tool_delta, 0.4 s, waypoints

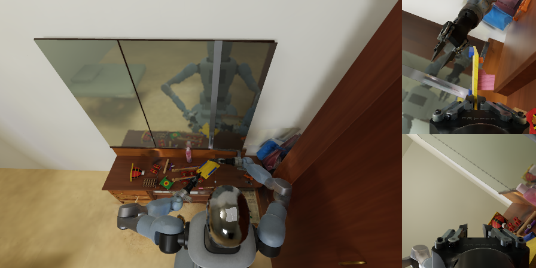R 71 1080 676, -100 -9 3, -5 81 58, 28. L -2 1188 620, 60 -4 80, 29 94 -17, 6. Camera 1340, 0 75 66, 100 0 0

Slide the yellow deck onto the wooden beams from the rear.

R494504510497501491530 L446470433514467478494
